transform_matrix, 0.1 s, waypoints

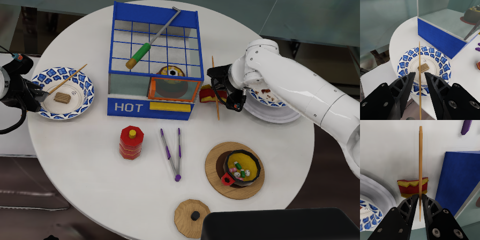R 591 -201 58, 33 17 -93, 9 97 21, 4. L 567 277 77, 52 -48 -71, -68 -73 0, 19. Camera 5 141 856, 50 -23 -83, -13 -97 19
right matrix: -0.939 0.093 0.331 0.591 0.157 0.972 0.172 -0.201 -0.306 0.213 -0.928 0.058; gripper: 0.004
left matrix: 0.519 -0.678 0.520 0.567 -0.481 -0.735 -0.478 0.277 0.707 -0.002 -0.708 0.077; gripper: 0.019

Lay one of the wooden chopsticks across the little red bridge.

right matrix: -0.943 0.092 0.320 0.598 0.152 0.974 0.168 -0.200 -0.297 0.207 -0.932 0.053; gripper: 0.000
left matrix: 0.519 -0.679 0.520 0.568 -0.482 -0.735 -0.477 0.277 0.706 -0.003 -0.708 0.077; gripper: 0.020
